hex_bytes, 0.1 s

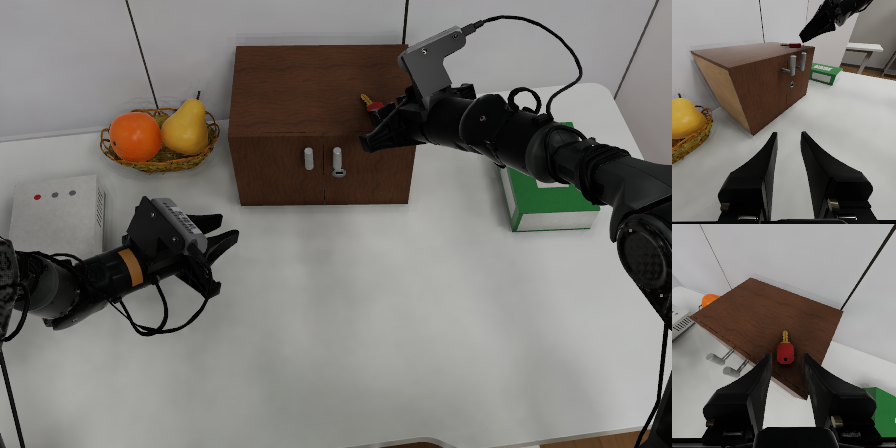R 72 677 643, -44 59 68, 84 0 55, 38. L -151 763 510, 71 33 62, 66 -1 -75, 28. Camera 869, 0 83 56, 100 0 0

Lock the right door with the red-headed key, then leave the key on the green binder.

7FC8068258008008009D8800800800800800800B74
